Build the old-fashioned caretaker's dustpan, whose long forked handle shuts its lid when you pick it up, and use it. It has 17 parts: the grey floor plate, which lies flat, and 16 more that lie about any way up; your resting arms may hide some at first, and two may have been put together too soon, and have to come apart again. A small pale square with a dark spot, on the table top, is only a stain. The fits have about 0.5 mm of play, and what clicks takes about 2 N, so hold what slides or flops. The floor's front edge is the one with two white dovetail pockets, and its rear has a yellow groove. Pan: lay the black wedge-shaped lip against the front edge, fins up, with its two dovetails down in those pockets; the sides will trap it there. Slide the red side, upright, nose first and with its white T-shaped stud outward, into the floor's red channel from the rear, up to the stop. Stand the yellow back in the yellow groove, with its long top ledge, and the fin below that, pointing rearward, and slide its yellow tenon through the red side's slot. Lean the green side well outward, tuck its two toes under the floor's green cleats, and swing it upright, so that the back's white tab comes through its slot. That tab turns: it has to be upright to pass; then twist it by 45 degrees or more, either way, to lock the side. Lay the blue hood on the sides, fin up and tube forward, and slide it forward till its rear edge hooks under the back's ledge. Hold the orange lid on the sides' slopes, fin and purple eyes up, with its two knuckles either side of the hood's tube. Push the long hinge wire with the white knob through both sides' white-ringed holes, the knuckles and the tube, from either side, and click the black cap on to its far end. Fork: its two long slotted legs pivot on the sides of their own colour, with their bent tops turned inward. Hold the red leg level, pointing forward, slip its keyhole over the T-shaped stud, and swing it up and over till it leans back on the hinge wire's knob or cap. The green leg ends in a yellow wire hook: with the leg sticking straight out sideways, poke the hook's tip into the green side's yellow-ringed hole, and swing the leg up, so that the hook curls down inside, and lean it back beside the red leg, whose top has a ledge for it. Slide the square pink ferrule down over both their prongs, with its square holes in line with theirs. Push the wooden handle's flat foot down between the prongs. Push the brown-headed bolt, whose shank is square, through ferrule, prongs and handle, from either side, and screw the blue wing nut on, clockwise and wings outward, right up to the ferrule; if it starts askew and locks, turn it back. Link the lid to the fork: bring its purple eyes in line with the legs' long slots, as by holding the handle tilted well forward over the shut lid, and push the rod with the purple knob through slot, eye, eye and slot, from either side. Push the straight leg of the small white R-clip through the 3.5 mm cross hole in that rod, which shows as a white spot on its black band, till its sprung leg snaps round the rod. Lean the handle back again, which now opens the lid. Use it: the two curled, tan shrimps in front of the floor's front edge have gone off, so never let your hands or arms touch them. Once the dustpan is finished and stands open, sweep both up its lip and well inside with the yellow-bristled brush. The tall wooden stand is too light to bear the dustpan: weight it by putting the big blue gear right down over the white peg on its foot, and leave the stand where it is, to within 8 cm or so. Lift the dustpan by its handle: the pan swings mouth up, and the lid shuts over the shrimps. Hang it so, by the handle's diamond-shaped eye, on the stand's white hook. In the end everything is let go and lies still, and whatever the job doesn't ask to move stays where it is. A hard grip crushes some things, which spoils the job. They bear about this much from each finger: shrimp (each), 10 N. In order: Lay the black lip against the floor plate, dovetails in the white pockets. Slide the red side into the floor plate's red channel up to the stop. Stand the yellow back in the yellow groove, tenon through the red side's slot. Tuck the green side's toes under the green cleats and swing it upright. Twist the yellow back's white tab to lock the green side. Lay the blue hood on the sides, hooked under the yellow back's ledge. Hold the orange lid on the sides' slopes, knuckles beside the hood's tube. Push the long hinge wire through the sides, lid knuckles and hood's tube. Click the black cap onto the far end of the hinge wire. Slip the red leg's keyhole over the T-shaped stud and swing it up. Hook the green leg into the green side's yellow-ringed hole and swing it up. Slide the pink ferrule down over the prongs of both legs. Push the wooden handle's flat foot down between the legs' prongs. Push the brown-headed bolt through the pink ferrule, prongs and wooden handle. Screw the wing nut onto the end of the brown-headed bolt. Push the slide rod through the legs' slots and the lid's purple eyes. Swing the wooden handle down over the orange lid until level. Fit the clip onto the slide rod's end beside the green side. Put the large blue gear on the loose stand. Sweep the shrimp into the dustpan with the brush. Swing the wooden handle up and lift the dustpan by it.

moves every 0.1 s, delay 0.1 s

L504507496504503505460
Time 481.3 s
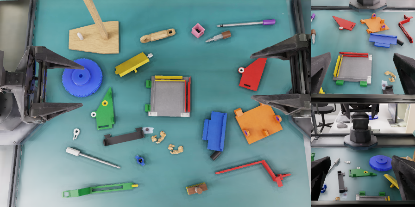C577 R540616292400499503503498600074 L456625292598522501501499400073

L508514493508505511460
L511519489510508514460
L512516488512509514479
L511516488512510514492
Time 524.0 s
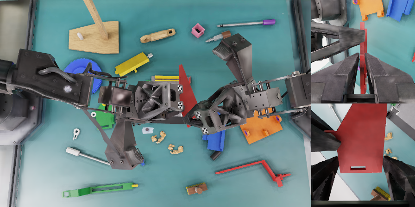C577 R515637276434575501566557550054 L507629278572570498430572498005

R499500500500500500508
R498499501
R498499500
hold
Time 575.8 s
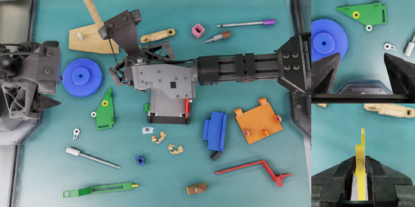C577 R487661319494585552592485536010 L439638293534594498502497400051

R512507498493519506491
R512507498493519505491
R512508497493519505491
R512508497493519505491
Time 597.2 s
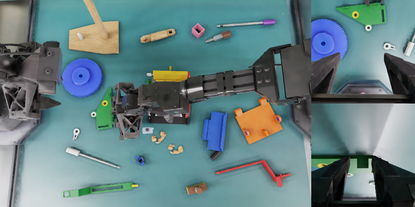C577 R459689283451587492514499401026 L439638293534594497501497400051

R497496498
R498497498
R499498498
hold
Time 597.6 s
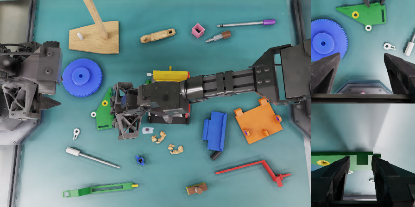C577 R459688282451587492513499401026 L439638293534594497501497400051

hold
hold
hold
R500499500500500500474
R500499500500500500474
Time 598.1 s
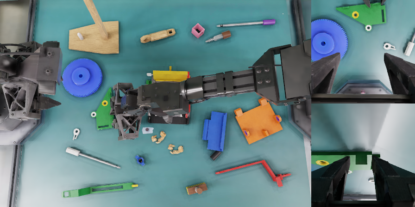C577 R459688282451587492513499401019 L439638293534594497501497400051

R500499501499500500487
R500499501499500500488
R499498501500500500487
R500491501
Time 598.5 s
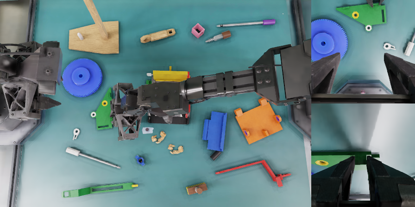C577 R459688282451587492513498401013 L439638293534594497501497400051

R500483501
R499476501
R498467501
R497473501
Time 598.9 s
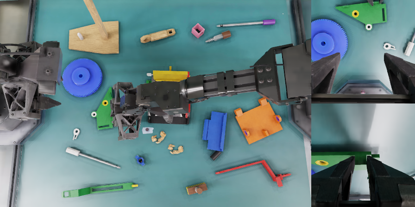C577 R459685282453588492514498401013 L439638293534594497501497400051

R497482501
R498488501
R498490501
R498490501
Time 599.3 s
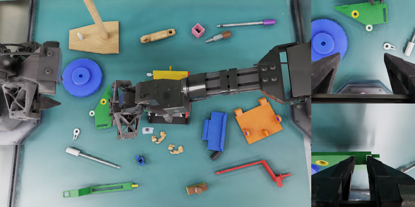C577 R459682282452587492514498401013 L439638293534594497501497400051

R498490501
R499493501
R499496501
R499498501
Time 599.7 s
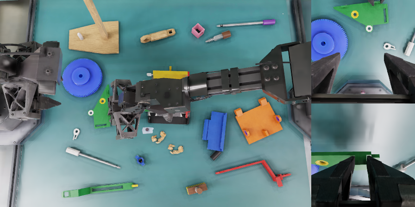C577 R459680282451587492514498401013 L439638293534594497501497400051

R499499501
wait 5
R508491503495502497490
R516482506491505493490
R524479510486506490490
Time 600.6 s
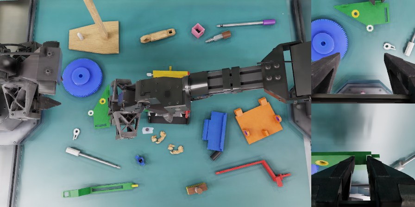C577 R460678282453587490512495401013 L439638293534594497501497400051

R529484513483507488490
R531490510481506488490 L506490497497502498471
R534495506480506488490 L512480494494505497471
R534496502479505489490 L523475492491508493482
